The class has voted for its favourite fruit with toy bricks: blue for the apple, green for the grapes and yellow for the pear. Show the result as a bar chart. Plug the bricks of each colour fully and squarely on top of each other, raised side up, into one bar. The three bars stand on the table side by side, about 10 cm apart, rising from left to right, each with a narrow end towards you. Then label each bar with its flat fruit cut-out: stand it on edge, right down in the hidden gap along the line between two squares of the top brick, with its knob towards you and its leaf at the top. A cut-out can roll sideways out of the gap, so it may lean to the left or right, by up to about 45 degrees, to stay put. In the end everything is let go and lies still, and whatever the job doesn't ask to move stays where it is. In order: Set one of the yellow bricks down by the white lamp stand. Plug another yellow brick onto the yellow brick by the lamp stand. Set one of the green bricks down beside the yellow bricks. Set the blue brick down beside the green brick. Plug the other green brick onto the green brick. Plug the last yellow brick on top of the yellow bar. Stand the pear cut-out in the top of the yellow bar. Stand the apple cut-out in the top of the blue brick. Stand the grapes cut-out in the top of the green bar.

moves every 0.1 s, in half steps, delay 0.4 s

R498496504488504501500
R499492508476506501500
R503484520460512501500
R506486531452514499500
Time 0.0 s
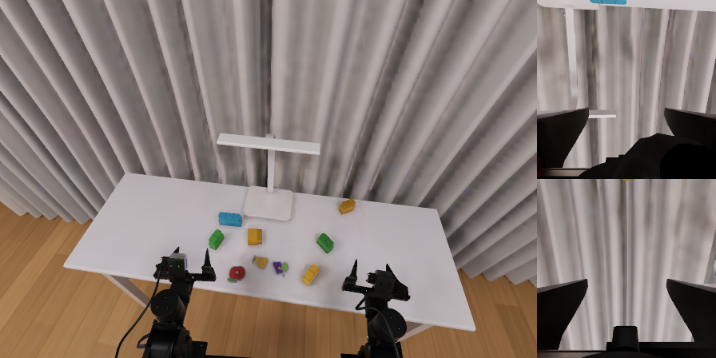C549 R577688331518505598402501518084 L444684341505509599400500505084

R507496548445512497500
R510504558441508495500
R511514573439502496500
R512522584442496497500
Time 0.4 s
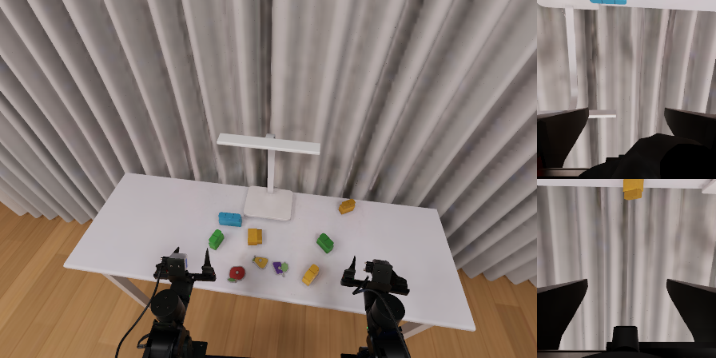C549 R576687334521524595402504520084 L444684341505509599400500505084

R511534600446488499500
R513540611448482502500
R515546617457478503500
R516552616464474505500
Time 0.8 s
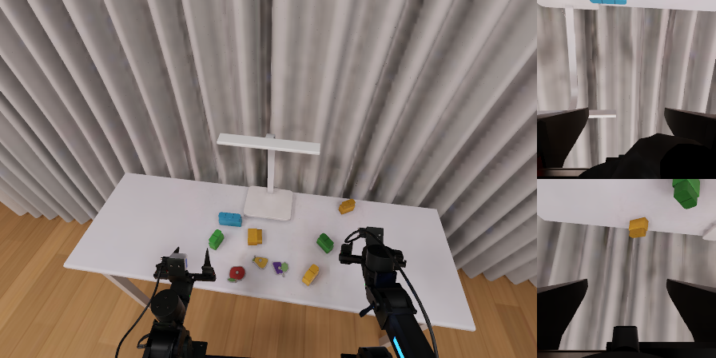C549 R577687347525557578403515520084 L444684341505509599400500505084

R516558616472472509500
R518562618477472510500
R515566617483472511500
R515568615489470511500
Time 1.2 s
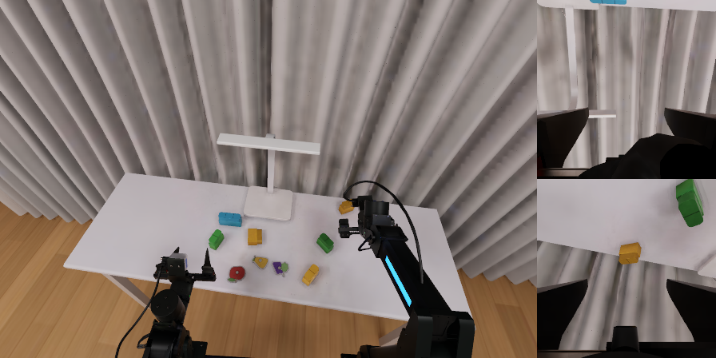C549 R580696369517579559402518504084 L444684341505509599400500505084

R516574612493470513500
R516578609495470514500
R512578594500474513500
R510576578501476512500
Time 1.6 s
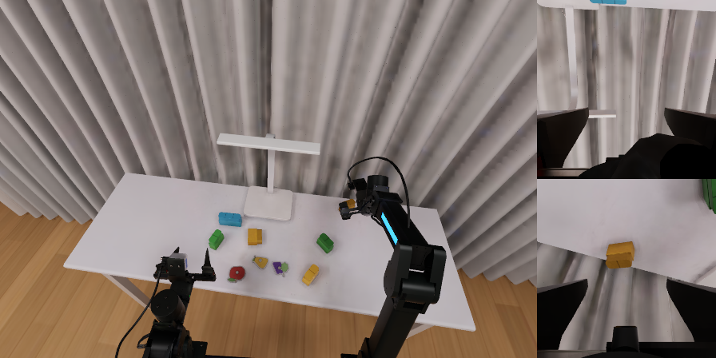C549 R585707393503587550402512486084 L444684341505509599400500505084

R505564552502484509500
R502556532501488507500
R498532514499494506500
R496518505
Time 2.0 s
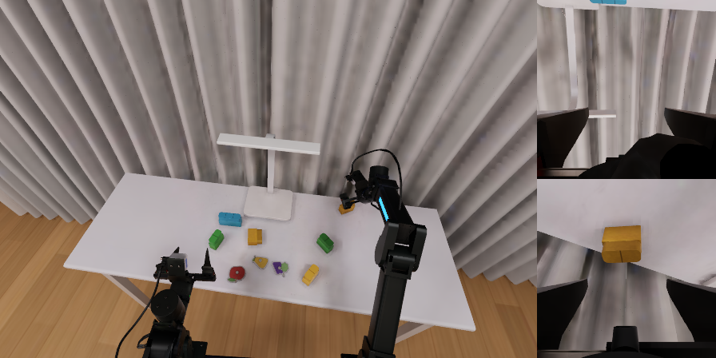C549 R589720413489586549405505470084 L444684341505509599400500505084

R497510500
R497510500
R497510500
R497510500
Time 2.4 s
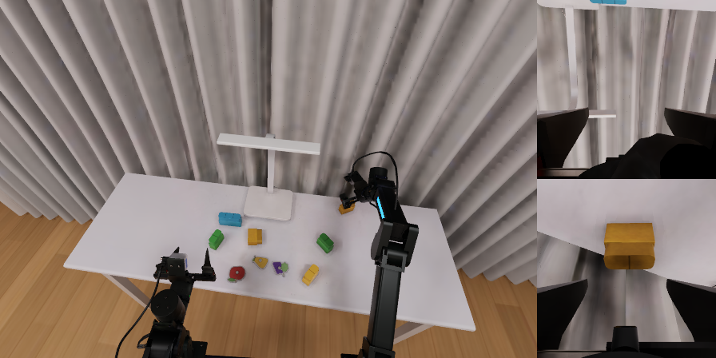C549 R589728419483585549406502465084 L444684341505509599400500505084

R499508498
R499506498
hold
hold
hold
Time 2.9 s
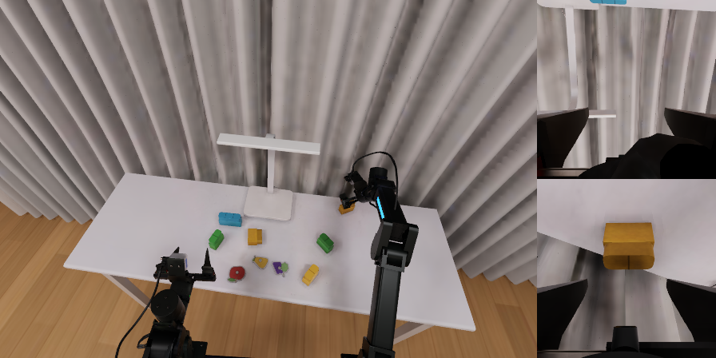C549 R589728419483585549407501464084 L444684341505509599400500505084

hold
hold
R501526502499498498500
R501550502
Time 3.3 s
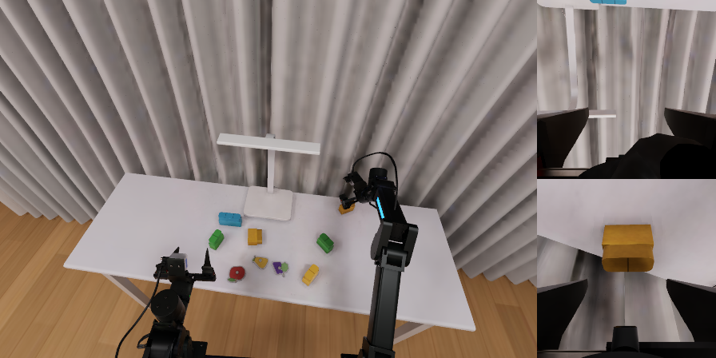C549 R589729419482585549407501464084 L444684341505509599400500505084

R501568502
R501566502
R502550503
R502536503
R502516503
R502506503
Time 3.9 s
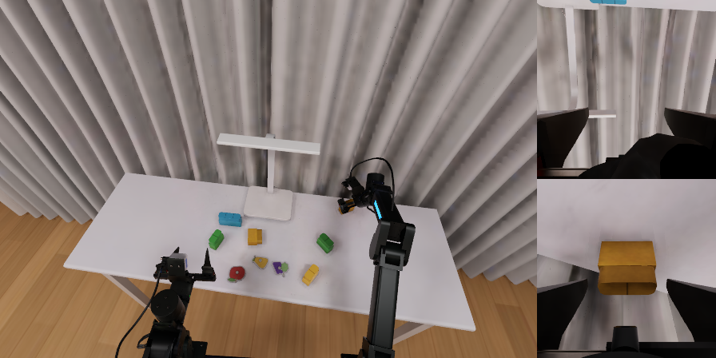C549 R589738419482586547407500464084 L444684341505509599400500505084

hold
hold
hold
hold
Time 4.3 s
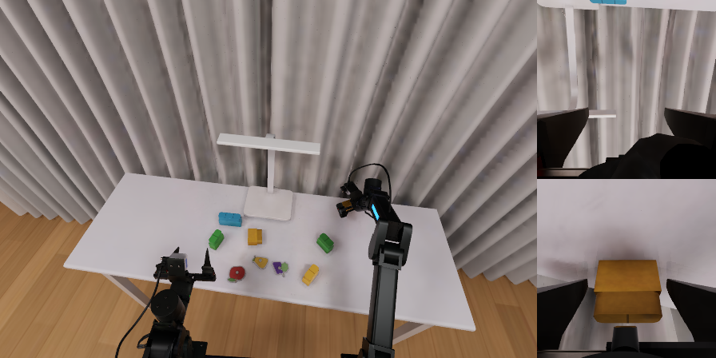C549 R589744419482586548407501464084 L444684341505509599400500505084

R501500502502500499460
R500500500502500499460
R500500500500500500460
R502498499500500500460
R502500499499500498460
R500500500500500500460
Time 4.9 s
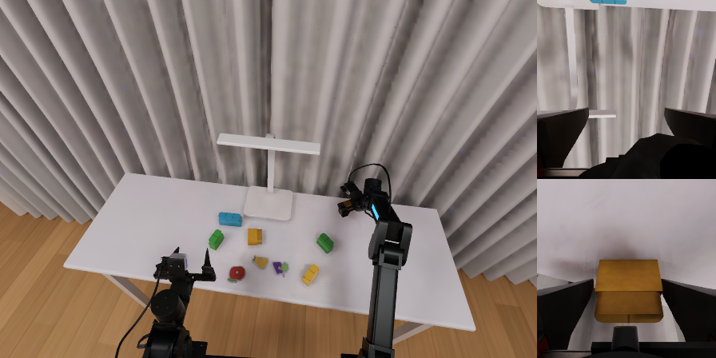C549 R589744419482586548407501463066 L444684341505509599400500505084

hold
hold
hold
hold
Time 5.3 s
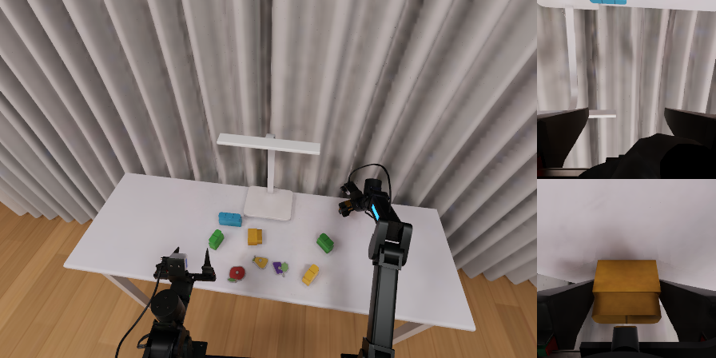C549 R589744419482586548407501463061 L444684341505509599400500505084

R488478494498500501490
R477456490497498502490
R437456471492486506490
R396470454489474509490
R368490437487460510490
R364494436489452506490
R372492439497442502490
R374494438500436500490
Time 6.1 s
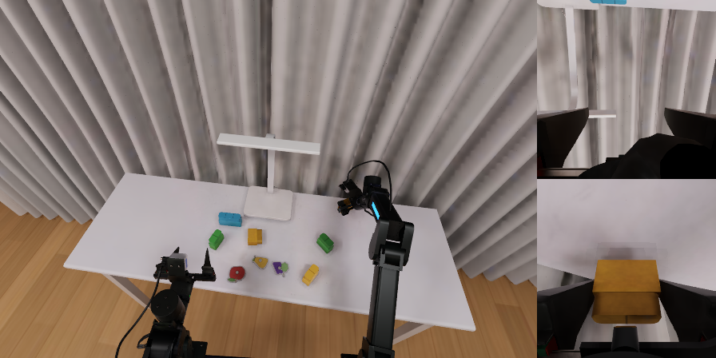C549 R583739416479587545408499460061 L444684341505509599400500505084

R375496437504428502490
R374496435507422502490
R378500437512416503490
R385504437515414503490
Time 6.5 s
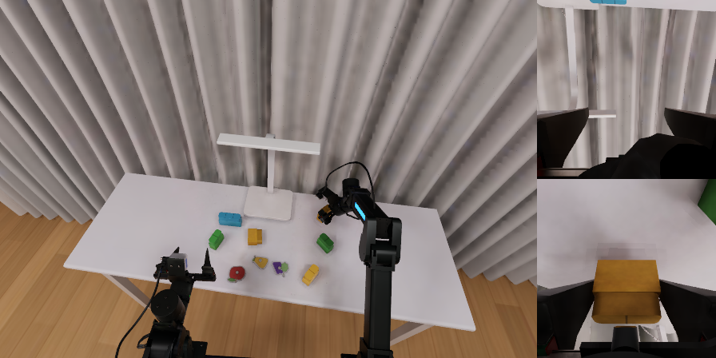C549 R558738404465589530426493434061 L444684341505509599400500505084

R423518456512438503490
R458532472508462504490
R490538487503484500490
R495532494501494502490
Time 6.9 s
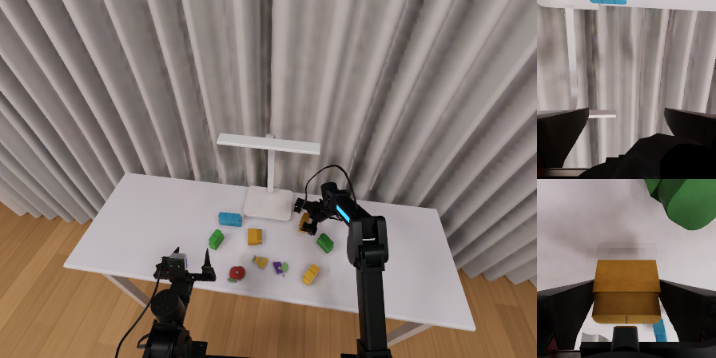C549 R535739393454587514466497406061 L444684341505509599400500505084

R495514496
R496508495
R501508494
R501508494
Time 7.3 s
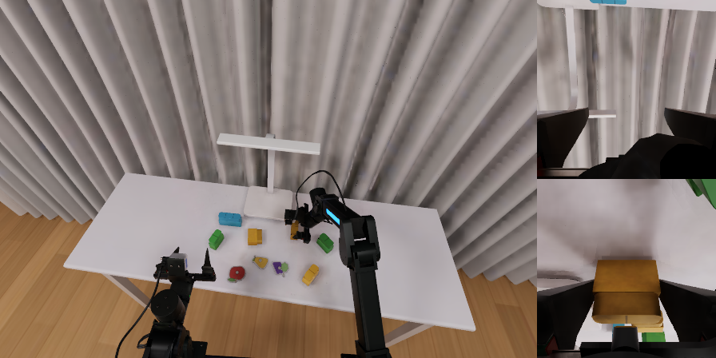C549 R528744389450587508488502401061 L444684341505509599400500505084

R501508494
R501508494
R501508494
R501508494
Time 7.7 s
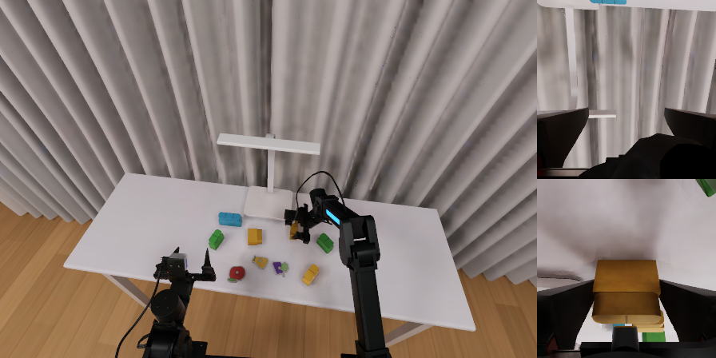C549 R527744389449586509488503401061 L444684341505509599400500505084

R501506494
R502506496
R502506496498500497520
R502506496498500497520
R503504498497500500517
R496488505
R493486508
R494490505
R497492502
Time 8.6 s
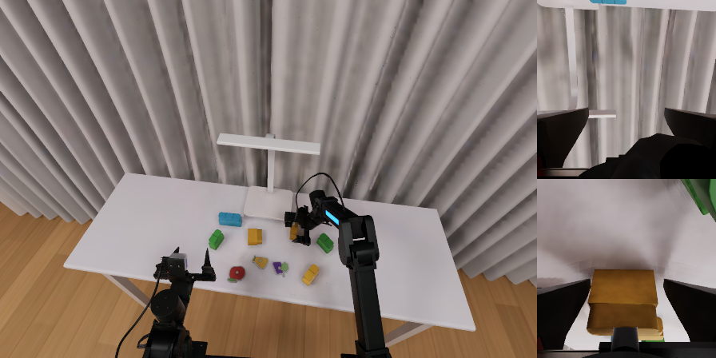C549 R528747388451587507488501401079 L444684341505509599400500505084

R498494501
R498496501
R498496501
hold
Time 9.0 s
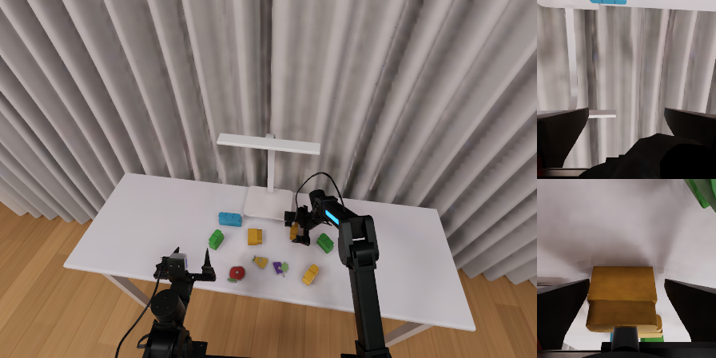C549 R527746388450586507489501401080 L444684341505509599400500505084

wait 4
R500466500 L512494503486506511500
R500432500 L523488507472510522500
R512400476506502488500 L538486516454518535500
R521392446509506475500 L543496523441522545500
R540410414516510462500 L548510529436528552500
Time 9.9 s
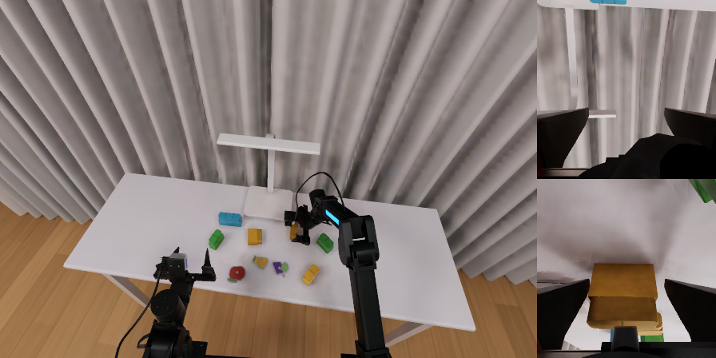C549 R527745389450586507489502401080 L444684341505510599400499505084

R549432394523512457500 L549522531436530555500
R559446386531512458500 L549534538438534553500
R561446390539512462500 L549538541438538553500
R562450391544510471500 L549550548439542555500
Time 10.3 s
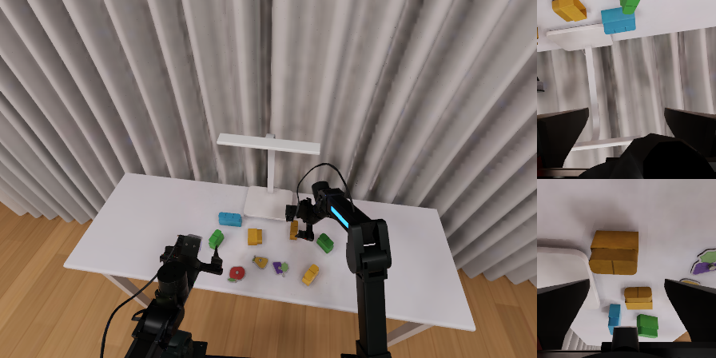C549 R529726382457590512488508401080 L453680345512541590404482521084

R562454391547508479500 L551556549440546554500
R559462399546504487500 L549570553440550554500
R553468408544500494500 L548576556442552552500
R538488435534496499500 L545590559444552551500
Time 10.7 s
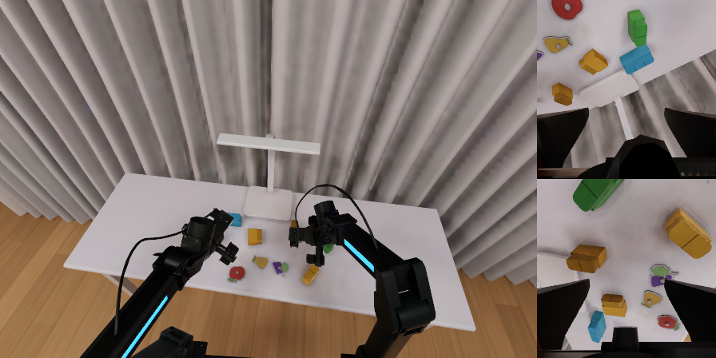C549 R538714357480593531488529405080 L463685354510577563421467552084

R530502457526494500500 L542598558445552550500
R515504483516496501500 L537604557451550545500
R504498499508498501500 L533610553453546541500
R502496506 L523610540463538534500
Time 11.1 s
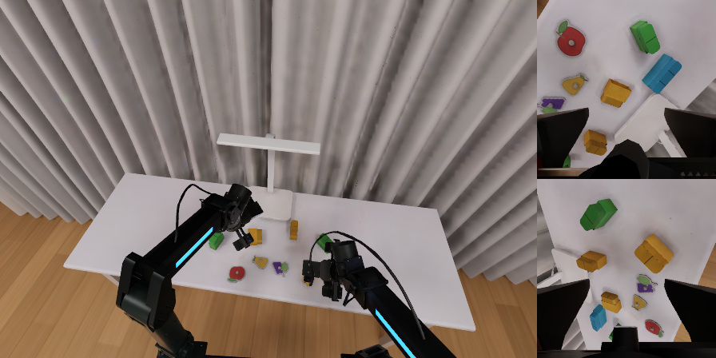C549 R548707336485582555489554416080 L475699367495595530453471583084

R502496506 L515608529469530529500
R504496505 L505584514479520519500
R504496505 L500568503484512512500
R502498503 L496534495489506506500
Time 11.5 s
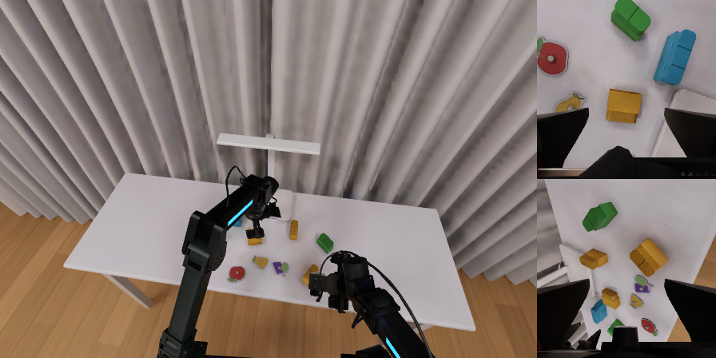C549 R551708332483578561491560420080 L484719381475597508485488598084

L497518492492504503500
L495508491494502502500
L495508491
L497508490
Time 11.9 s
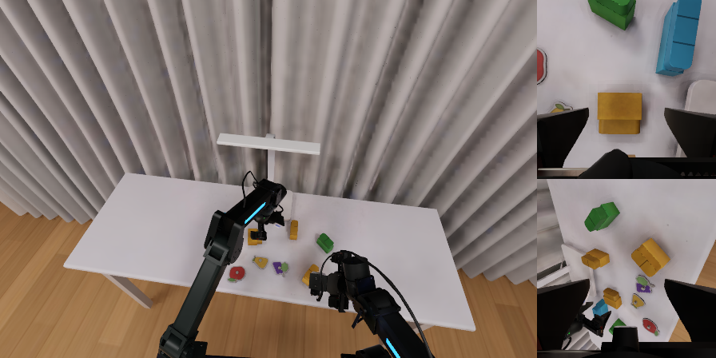C549 R551708333483577561491561421080 L486733385466594502497497600084

L495508491
L497508492
L498508494
L499504496
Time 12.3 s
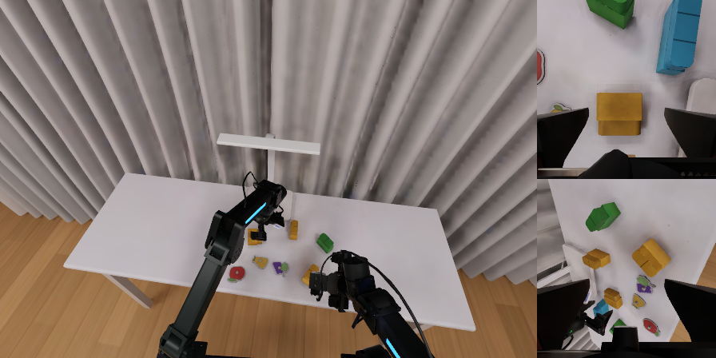C549 R551708333483577562491561421080 L486734385466594501498498600084

hold
hold
hold
L500528500
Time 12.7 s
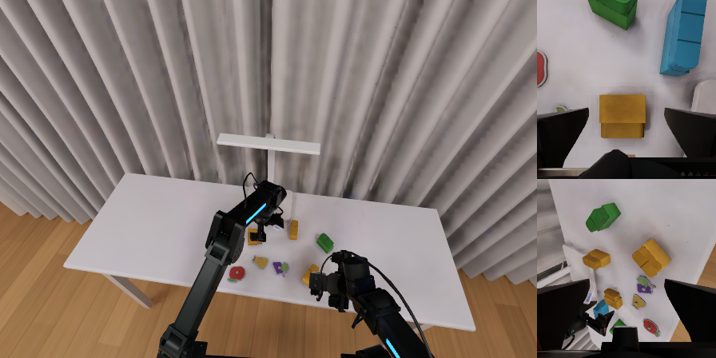C549 R551708333483577562491561421080 L485735384465594500498500600084

L503556500
L503562500
L501550502
L504524505
L502510503
hold
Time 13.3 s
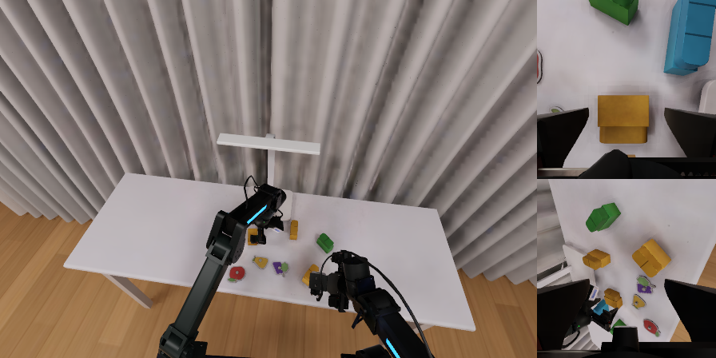C549 R551707333483577562491561421080 L485741384465594499498500600084

hold
hold
L501502502503500500460
L500502500501500502460
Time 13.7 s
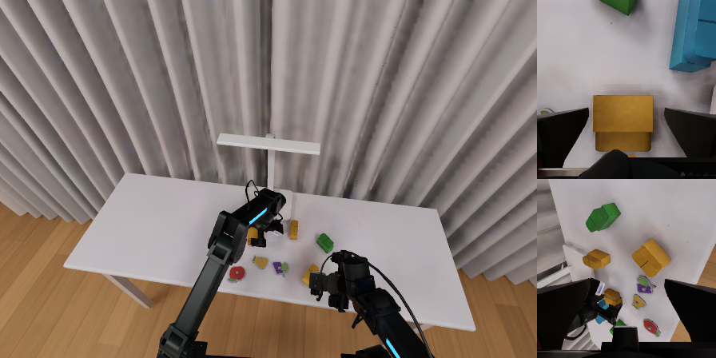C549 R551708333484577562491561421080 L485745384465594499498500600084

L501498502501500502460
L501498502500498500460
L500500500500500500460
L499502498500500500460
hold
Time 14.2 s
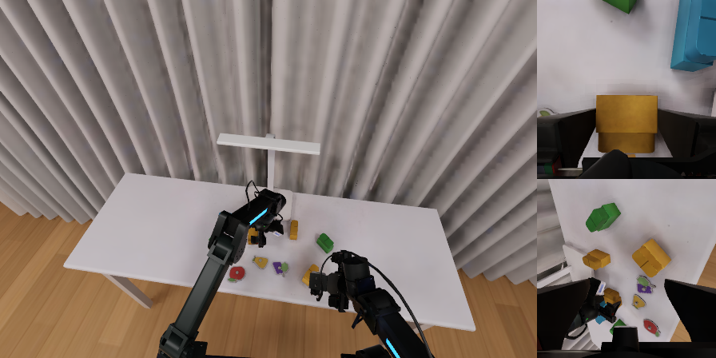C549 R551708333484577562491561421080 L486746384465594500498500600061

hold
hold
hold
L506472501501500494490
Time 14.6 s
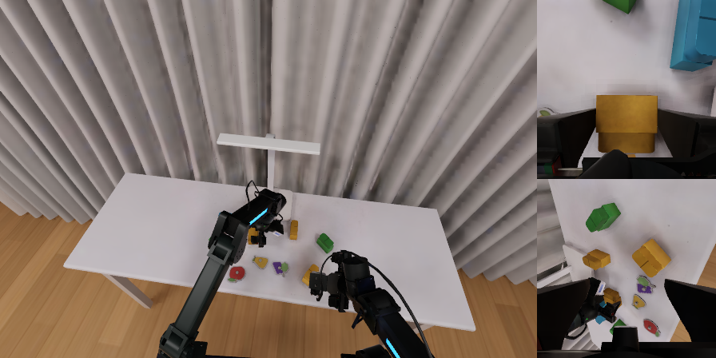C549 R551708333484577562491561421080 L486746384465594499498500600061

L511448501500498487490
L534440504499498463490
L554450504498498441490
L566462510499498427490
L573466512501500423490
L580468512503502422490
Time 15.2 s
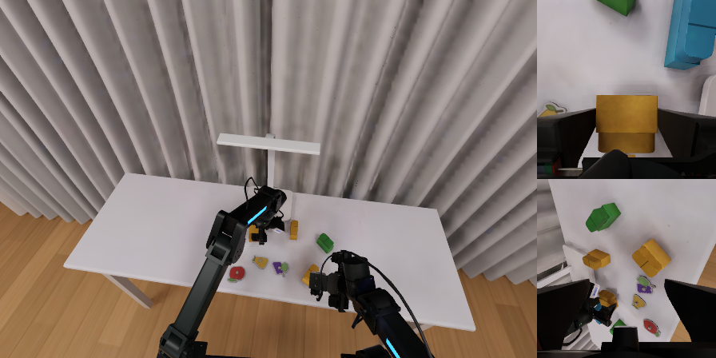C549 R551708333484577562491561421080 L488740384470596501498498600061

L581468513504504421490
L584468514506506420490
L584466514506508420490
L585464515506510420490
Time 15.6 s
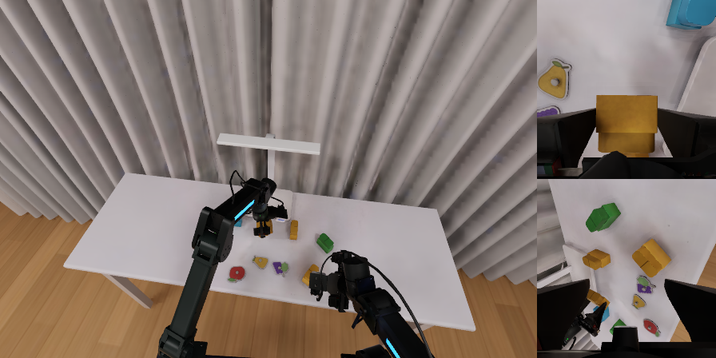C549 R551708333484577562491561421080 L497731386512599500495500600061

L584464514506512420490
L583470512504516421490
L580476512503518425490
L562490508500518442490
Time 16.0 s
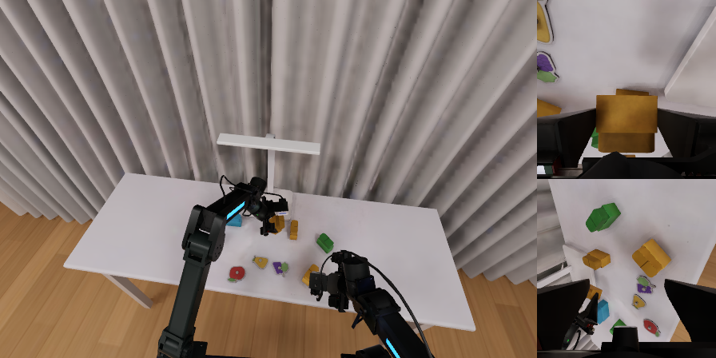C549 R551708333484577562491561421080 L511726387557582501497500600061

L546502505500516457490
L527512502500510474490
L513516500500504487490
L506508501501502494490
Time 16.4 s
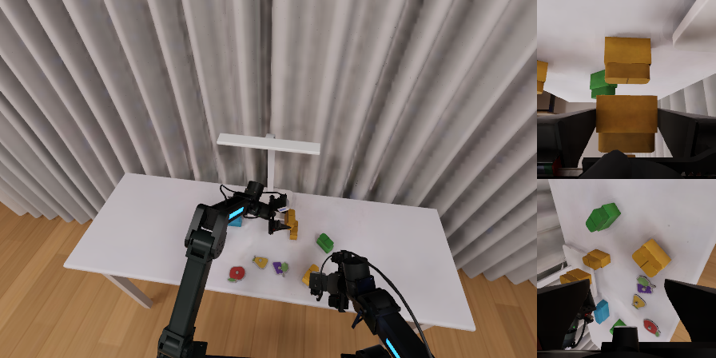C549 R551708333484577562491561421080 L524723390587549496505498600061

hold
hold
L503498498
L503498498
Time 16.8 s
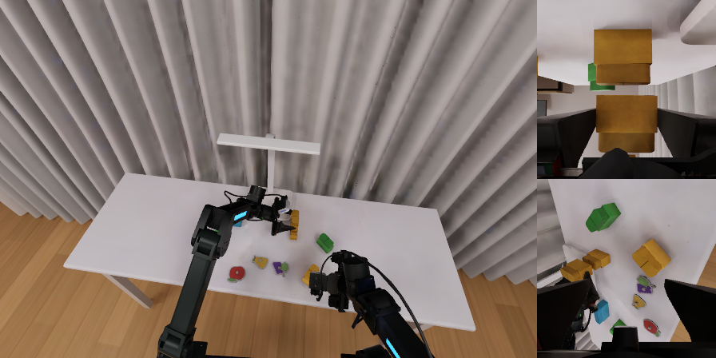C549 R551708333484577562491561421080 L528726390593537493509497600061

hold
hold
hold
hold
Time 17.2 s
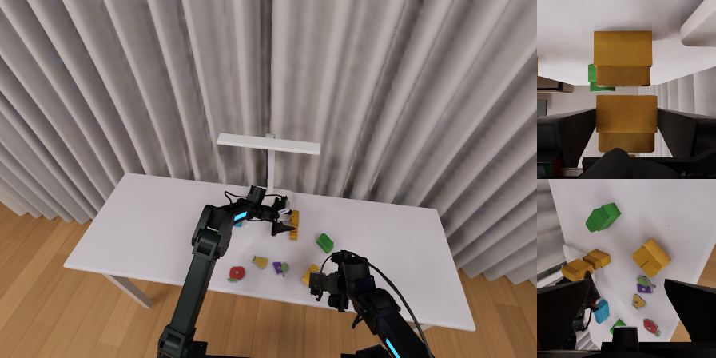C549 R551708333484577562491561421080 L528726390593536492509497600061

hold
L500502497
L502504496
L502510496
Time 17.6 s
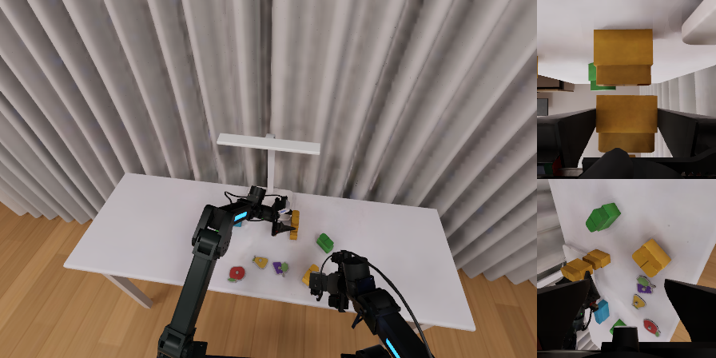C549 R551708333484577562491561421080 L528726390593536492510497599061

L500514497
L498518497
L499518498
L499518498
L497516500
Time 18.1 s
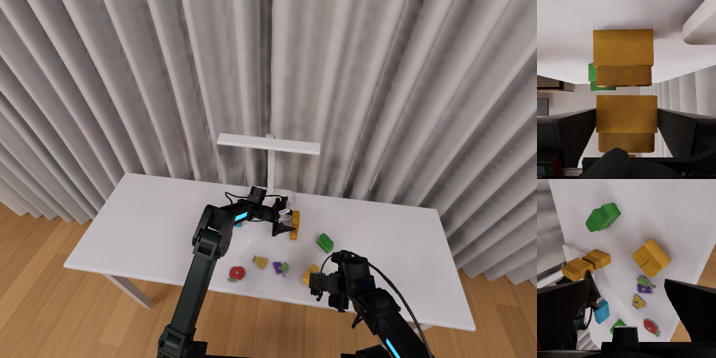C549 R551708333484577562491561421080 L529727390593535492510496599061

L497516500
L498518501
L498516501
L498514501
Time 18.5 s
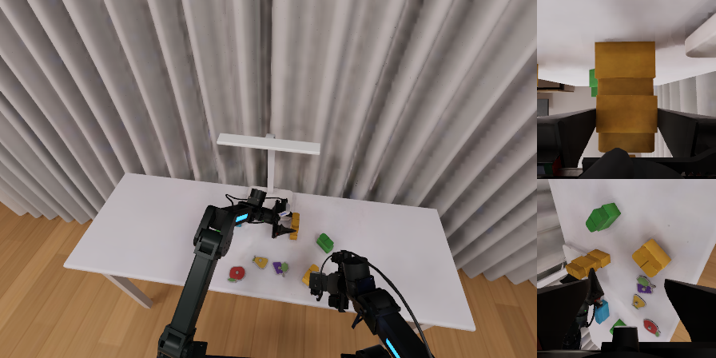C549 R551708333484577562491561421080 L529730389593535491510497599061

L498514501
L498514501
L498510501
L497510502
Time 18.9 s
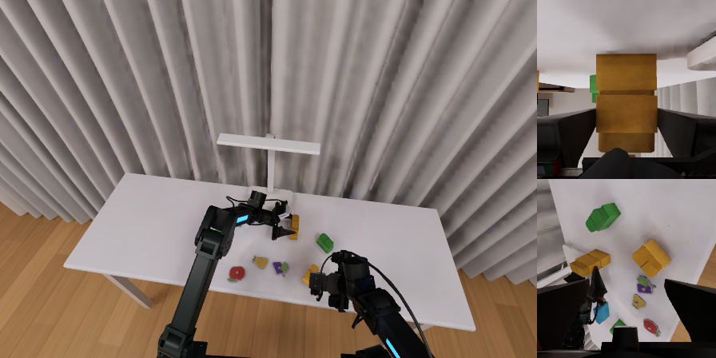C549 R551708333484577562491561421080 L529733389593536491510497599061

L497510502
L497510502
L497510502
L497510502
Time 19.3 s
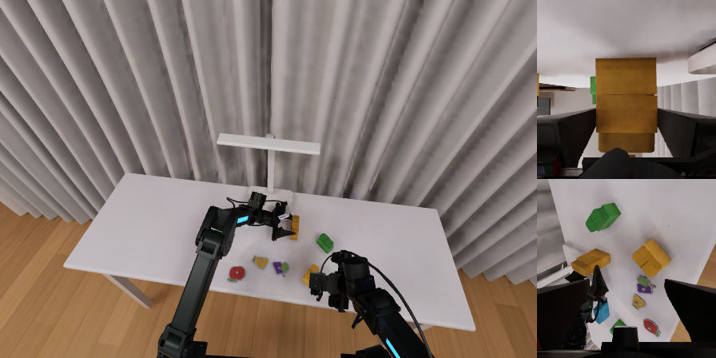C549 R551708333484577562491561421080 L529733389594534491511497599061

L497508502
L497508502
L497508502
L497506502
L497506502
L497506502
L498506501
L498506501
L498506501
L498506501
L498506501
L498506501501498502520
L498504501501498502520
L500502500500500500517
L508474494499506488500
L508472494500508487500
L506478495500506490500
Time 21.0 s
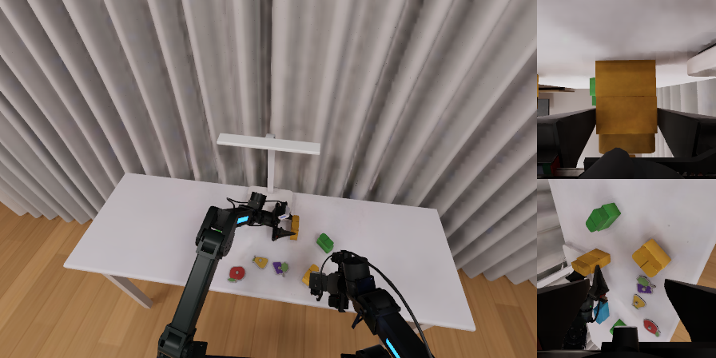C549 R551708333484577562491561421080 L528736390593537493509497600070

L503484498499504496500
L502492499
L500496500
hold
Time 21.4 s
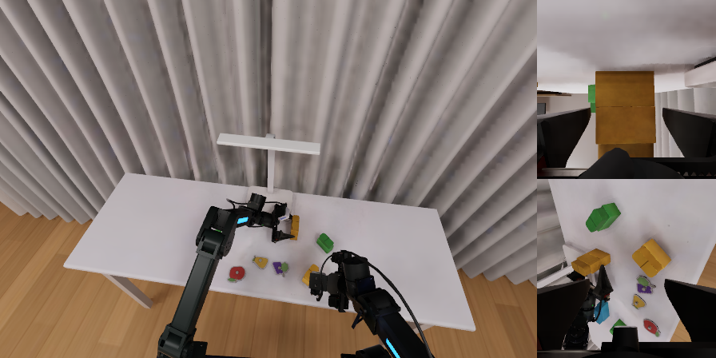C549 R551708333484577562491561421080 L528736390593537493509497600080

hold
hold
hold
L500468500
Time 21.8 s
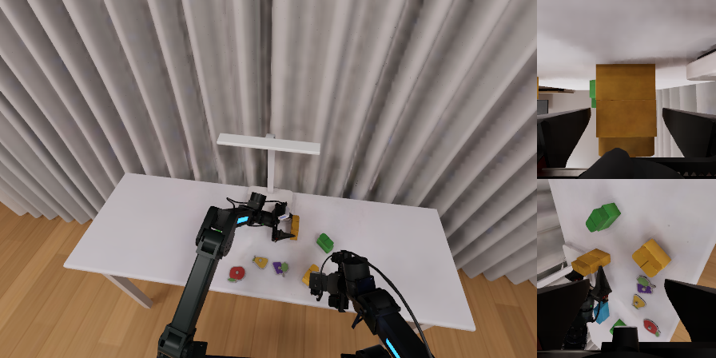C549 R551708333484577562491561421080 L528735389593536492510497599080

L500436500
L465418497492484506500
L430428491483470513500
L387468494474450522500
